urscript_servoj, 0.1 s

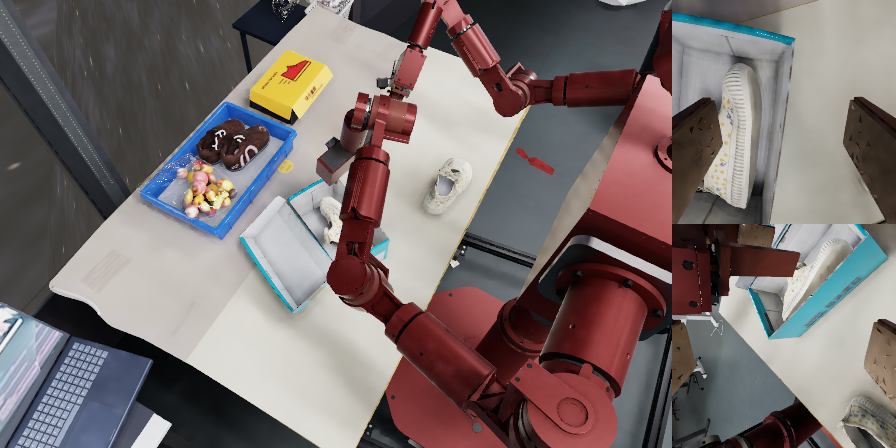R joints 154 -96 -74 -61 38 122 -2, 481 -112 266, -4 75 -66, 37 -61 -71, 74. L joints 10 106 -20 -58 -61 87 -55, 515 11 192, 23 -20 -95, -25 -96 14, 54. Camera 159 593 1062, 29 -44 -85, -84 -54 -1
servoj([2.6953, -1.6811, -1.2896, -1.0692, 0.6569, 2.1298, -0.0389]) # right
rq_move(0) # right
servoj([0.1769, 1.8424, -0.3470, -1.0112, -1.0604, 1.5226, -0.9637]) # left
rq_move(69) # left

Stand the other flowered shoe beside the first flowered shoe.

servoj([0.2074, 1.8729, -0.3208, -0.9008, -1.0168, 1.4840, -0.8005]) # left
rq_move(70) # left
